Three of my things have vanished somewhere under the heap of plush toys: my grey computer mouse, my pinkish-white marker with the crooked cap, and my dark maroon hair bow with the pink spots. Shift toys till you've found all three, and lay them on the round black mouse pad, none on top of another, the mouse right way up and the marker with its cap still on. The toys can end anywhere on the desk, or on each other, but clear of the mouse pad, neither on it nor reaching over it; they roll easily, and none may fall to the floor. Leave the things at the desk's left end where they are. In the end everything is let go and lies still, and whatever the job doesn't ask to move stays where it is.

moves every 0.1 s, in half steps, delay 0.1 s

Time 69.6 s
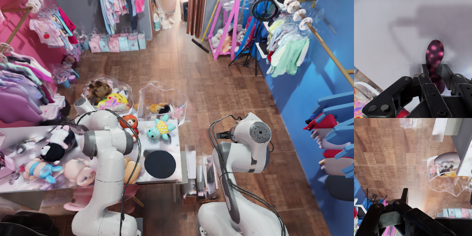C556 R559718370497588548400500494088e550677220 L359818436499600500435499424026e423698351

L513438490
L522416484
L544406469
L563408451498500495490
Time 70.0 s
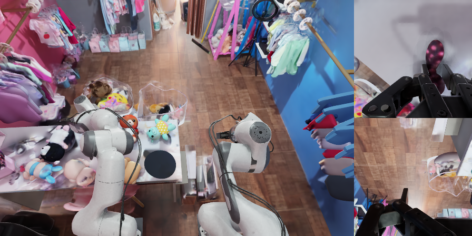C556 R559718370497588548400500494088e550677220 L359813437497600501434499425026e424695349

L579418434497500492490
L585428424497498492490
L587436420497498492490
L587438420499498493490
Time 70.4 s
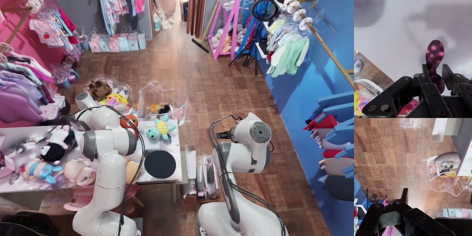C556 R559718370497588548400500494088e550677220 L367802433497600501434498425026e430686344

L587442420499498493490
L585444419
L582452422
L575458428
